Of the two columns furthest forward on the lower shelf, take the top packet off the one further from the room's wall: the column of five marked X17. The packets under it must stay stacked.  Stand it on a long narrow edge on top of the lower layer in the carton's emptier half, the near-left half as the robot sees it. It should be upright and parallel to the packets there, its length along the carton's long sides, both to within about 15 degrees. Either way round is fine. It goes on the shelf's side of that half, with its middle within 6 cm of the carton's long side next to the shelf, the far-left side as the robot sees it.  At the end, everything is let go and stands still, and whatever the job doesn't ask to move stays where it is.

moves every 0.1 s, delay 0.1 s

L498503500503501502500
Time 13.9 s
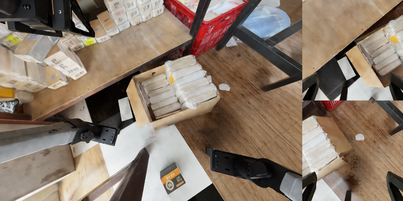C572 R605533280510587549598501478098 L448535308510589545598499481098

L496507501506503505500
L490512503512506511500
L486511505520509517500
L481509511526510523500
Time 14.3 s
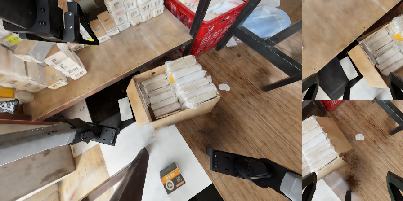C572 R605533280510587549598501478098 L447540307507588546597504478098

L477507517530510527500
L473502526531507532500
L470498530531505535500
L468492534529502537500
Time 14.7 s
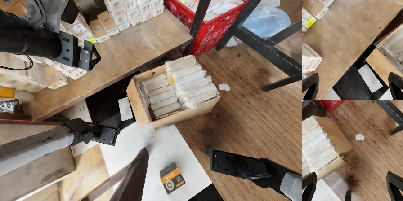C572 R605533280510587549598501478098 L440548308492577564589534470098

L465489534528500538500
L463484535525496539500
L461481536523493540500
L457477537521488540500
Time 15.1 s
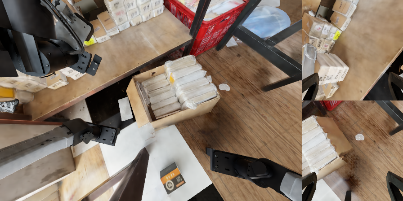C572 R605533280510587549598501478098 L432552317471556578569569476098

L456477537518485540500
L456477536513480539500
L456475534511477538500
L455473531507474534500
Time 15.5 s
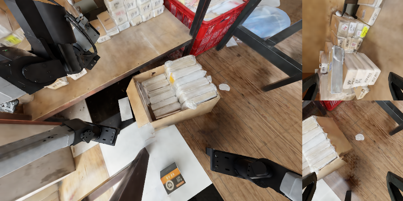C572 R605533280510587549598501478098 L420552328446531578538592490098

L454474527505471532500
L460474519503472525500
L468473513503474519500
L477469507505480512500
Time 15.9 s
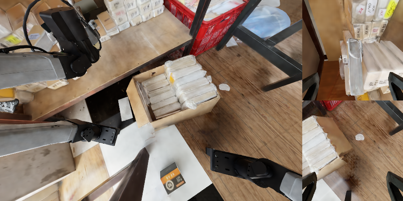C572 R605533280510587549598501478098 L408553338423511563507599491098

L483470504507483507500
L488477499506488503500
L492484498504492502500
L495488497503494501500
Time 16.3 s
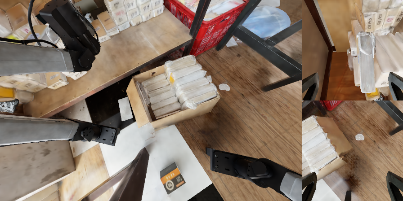C572 R605533280510587549598501478098 L404548340415503553499600494098

L496490498503495500500
L496492499503496500500
L497493500503496500500
L497494500502497500500
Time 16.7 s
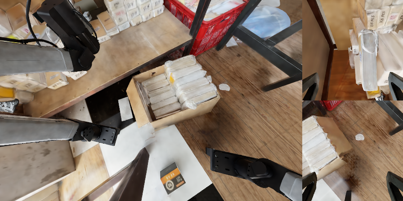C572 R605533280510587549598501478098 L403547340414502551499600495098

L498496500
L499498499
hold
hold
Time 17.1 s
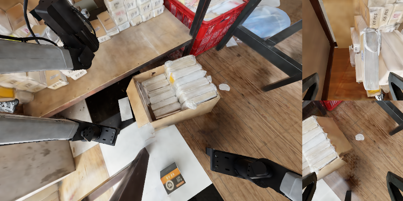C572 R605533280510587549598501478098 L403545340413501548499600496098

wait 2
L491505506500500500500
L482511512500499500500
L473517519500498500500
L472520524500499500500
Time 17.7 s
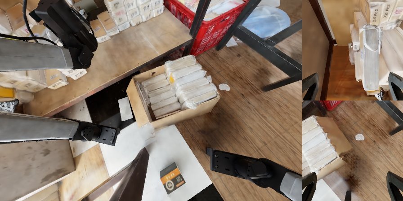C572 R605533280510587549598501478098 L398547340410501544499600496098

L475518526501500499500
L475516527502501499500
L474515527503502499500
L477515524503502499500
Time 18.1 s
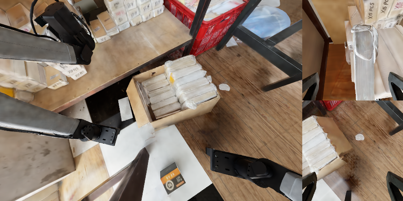C572 R605533280510587549598501478098 L388554347408502539499600494098

L478513523503502499500
L481510521503503500500
L484507519503503500500
L486506516502503500493
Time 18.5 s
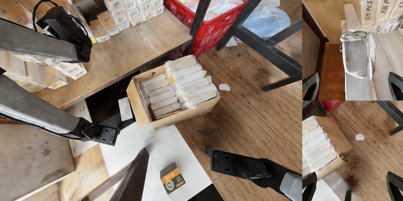C572 R605533280510587549598501478098 L379558352407502536500600495098

L488504514501503500493
L490503513501503500495
L493503510501503500500
L495504510500504500500
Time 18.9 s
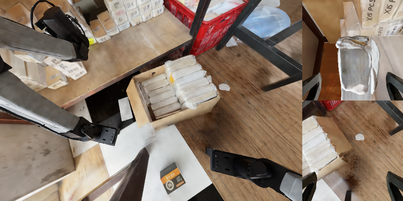C572 R605533280510587549598501478098 L374559354406501534500600496092

L495504509500504500500
L494504510500503500500
L493505510
L494505509
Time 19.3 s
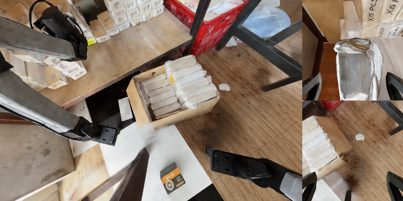C572 R605533280510587549598501478098 L372559356406501534500600497091

L496505507499503499484
L498504506499503499484
L499505505499502499492
L499506504
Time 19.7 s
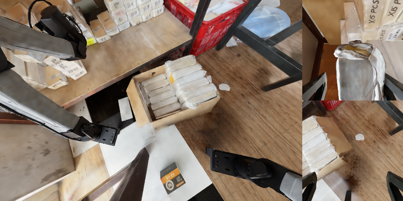C572 R605533280510587549598501478098 L371558357406500535500600498076

L500507503
L500507503498502499500
L500507503498502499484
L500507503498502499484
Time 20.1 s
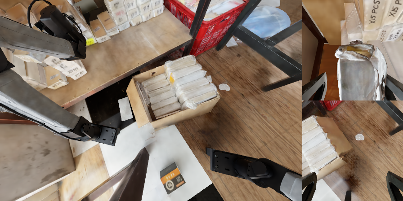C572 R605533280510587549598501478098 L371558357406501535500600498072

L500506502499501500492
L501504502
hold
L501498500
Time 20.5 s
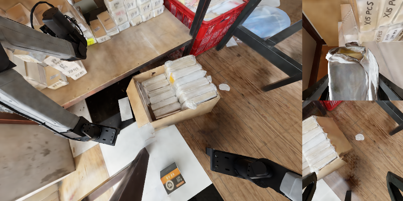C572 R605533280510587549598501478098 L370561358407502536500600495061

L501496500501501500460
L501496500501500500460
L501501499499500500460
L501501498499500500460
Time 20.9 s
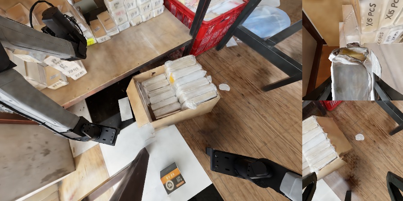C572 R605533280510587549598501478098 L370560358407501536500600497047

L501501498499500500460
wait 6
L500501498
hold
hold
hold
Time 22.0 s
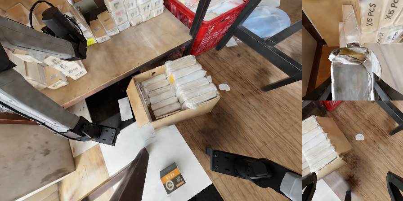C572 R605533280510587549598501478098 L370560358407501537500600497047

hold
hold
L504488498
L509476497499501500490
L527470492498505499490
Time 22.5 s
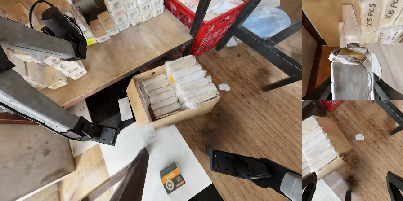C572 R605533280510587549598501478098 L370560358407502537501600497047

L545466490499509499490
L563466488502513498490
L570466488505515497490
L570470486506517495490
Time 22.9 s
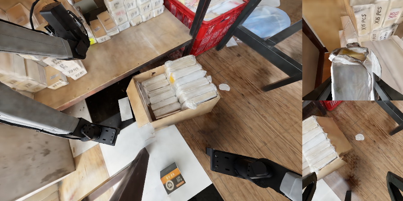C572 R605533280510587549598501478098 L385557354413508548502599486047

L567474484505517493490
L566480485503519491490
L568486488501522489490
L569494489497525486490
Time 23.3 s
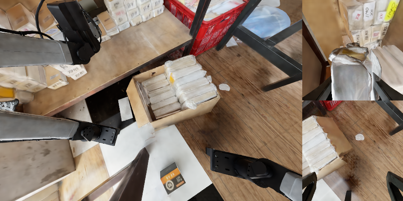C572 R605533280510587549598501478098 L409555349426516566504598481047

L570500490494526484490
L570503489490525481490
L570503490488524480490
L572499492486521478490
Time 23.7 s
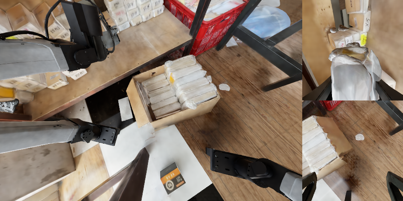C572 R605533280510587549598501478098 L431563345452537580510592463047

L574490494487519476490
L575487496485516475490
L576493496482514477490
L576501495477512479490
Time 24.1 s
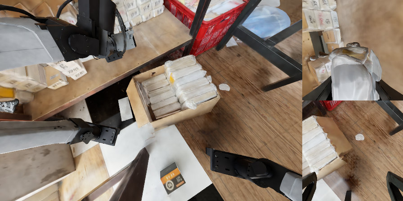C572 R605533280510587549598501478098 L453568340481563576518578440047

L577506492475511480490
L577505490473508481490
L577503490471506482490
L577504489470503484490
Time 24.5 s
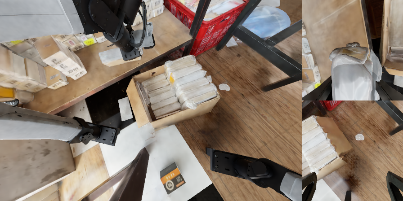C572 R605533280510587549598501478098 L476575337501585553521551417047

L576507487468502485490
L568519484469500489490
L561529481469499492490
L541532483477499495490
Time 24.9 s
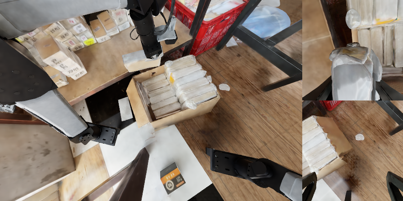C572 R605533280510587549598501478098 L499582335514596523523520405047

L524531485485498497490
L511514490492498497490
L508500497498499497490
L509497500500499497490
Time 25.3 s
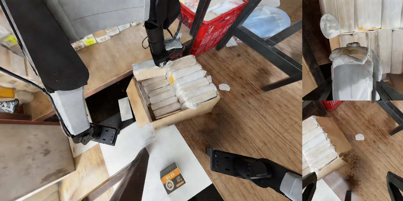C572 R605533280510587549598501478098 L505593331515599507524504403047

L508497501
L508497501
L508496501
L508496501
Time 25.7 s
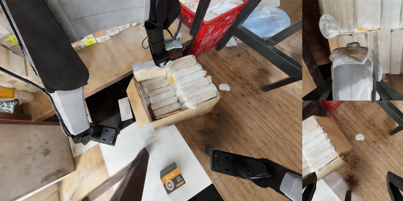C572 R605533280510587549598501478098 L506593331515599507525503403047

L507496502
L506496502
L505496504
L504497504
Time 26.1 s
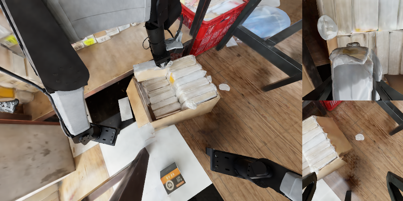C572 R605533280510587549598501478098 L507593330516599506525502403047

L503497504
L501499502
hold
hold
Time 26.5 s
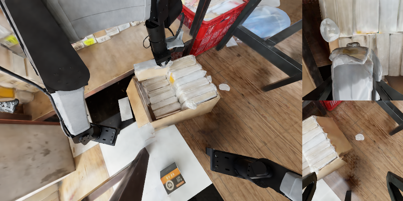C572 R605533280510587549598501478098 L507592331517598507525503403047

hold
L503516501
L506530501499502500490
L505529501
L501538500
L498542501
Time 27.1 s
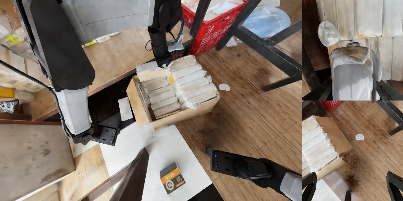C572 R605533280510587549598501478098 L509598332517598507525503403047

L497545503
L496545505
L495540505
L495532505
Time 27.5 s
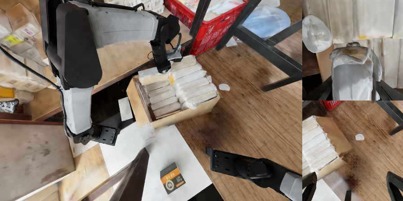C572 R605533280510587549598501478098 L509610332516598506525502403047

L496525505
L495520505
L493519503
L491518501
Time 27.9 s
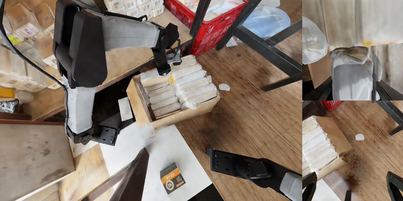C572 R605533280510587549598501478098 L510616333518598507525502403047

L490519499
L490519499
L490518499
L490514499
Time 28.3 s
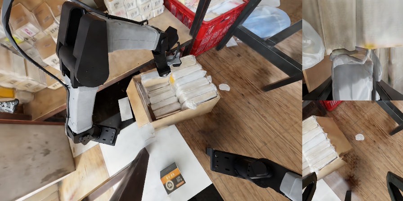C572 R605533280510587549598501478098 L511619334518598507525503403047

L489511499
L489510499499501502514
L489509499499501502509
L489508499499501502508
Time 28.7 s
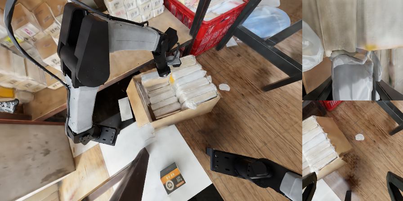C572 R605533280510587549598501478098 L511620334518598507525503403052

L489507499
L490506498
L491506498
L491506497
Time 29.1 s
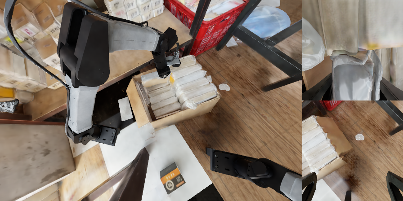C572 R605533280510587549598501478098 L510620334518598508525503403056

L491506497
L491506497
L491506497
L492504498
L496501501
L499499501
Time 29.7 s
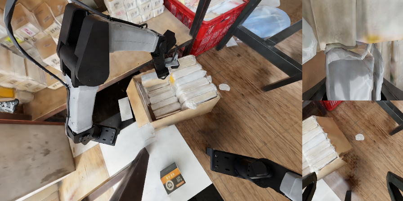C572 R605533280510587549598501478098 L508622333517598506524502403056

L500498501
hold
hold
L501498501
